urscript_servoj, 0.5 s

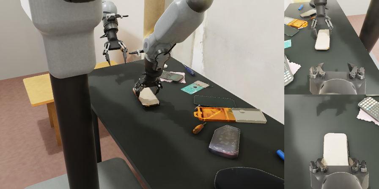R joints 28 68 -111 108 85 -17 11, 318 41 22, 6 42 -91, 99 -14 -1, 77. L joints 62 -18 -5 -96 -19 -14 69, 281 264 101, -12 -71 -70, -99 17 0, 76. Camera -190 -913 637, 40 78 -49, 89 -46 0
servoj([0.4971, 1.1896, -1.9328, 1.8857, 1.4791, -0.2891, 0.1846]) # right
rq_move(35) # right
servoj([1.0774, -0.3193, -0.0931, -1.6735, -0.3257, -0.2390, 1.2061]) # left
rq_move(39) # left

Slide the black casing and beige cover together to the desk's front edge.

servoj([0.6144, 1.1659, -2.1009, 1.9082, 1.1224, -0.1596, -0.0905]) # right
rq_move(68) # right
rq_move(38) # left
